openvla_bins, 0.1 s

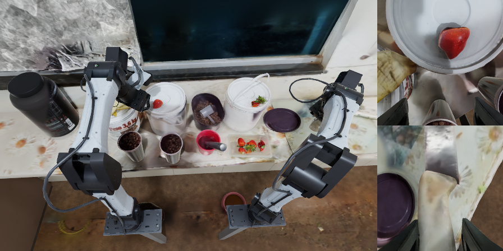R 513 -25 766, 45 23 86, 52 71 -46, 37. L -176 -81 747, 19 21 96, 88 40 -26, 58. Camera 836, -1 -54 -84

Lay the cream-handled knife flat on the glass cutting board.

136 138 144 128 133 134 82 132 125 132 128 132 134 136
